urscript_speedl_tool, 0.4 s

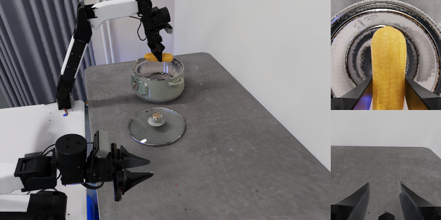R -45 490 401, 95 21 21, 22 0 -98, 35. L -30 507 1048, 23 97 5, 26 -1 -96, 35. Camera 692, 0 61 79, 100 0 0

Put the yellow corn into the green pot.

speedl(in_tool([0.000, 0.000, 0.000, 0.00, 0.00, 0.00]), a=5) # right
rq_move(153) # right
speedl(in_tool([-0.025, -0.017, 0.116, 0.01, -0.03, -0.05]), a=5) # left
rq_move(255) # left
